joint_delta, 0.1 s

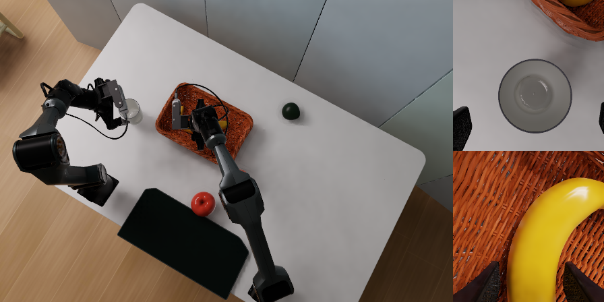R joints 54 148 -123 4 60 -69, 317 141 31, 1 20 -98, 86 50 11, 52. L joints 41 80 -35 -35 46 103, 233 366 127, 33 -30 -90, -66 -75 1, 99. Camera 34 -137 1391, 19 11 -98, 50 -86 0

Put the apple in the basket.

R500497502499499501501 L500500500500500500501
